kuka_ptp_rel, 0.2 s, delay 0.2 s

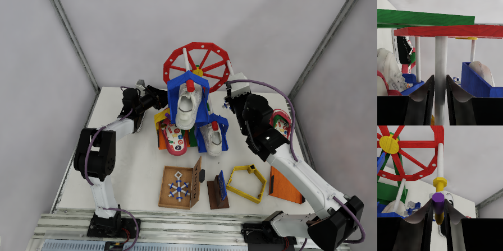R joints 33 77 74 0 26 -24, 405 -141 385, 99 14 -4, 14 -89 43, 14. L joints -8 113 71 39 39 -89, 511 111 241, 70 -72 -2, 3 0 100, 14. Camera -127 33 931, 57 0 -82, 3 -100 3

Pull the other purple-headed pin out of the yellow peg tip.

R: PTP_REL {A1 0.44, A2 0.59, A3 1.29, A4 -1.23, A5 1.00, A6 -0.11}
R: GRIP(0.0)
L: PTP_REL {A1 -0.01, A2 0.06, A3 -0.05, A4 0.17, A5 0.00, A6 -0.10}
L: GRIP(0.0)
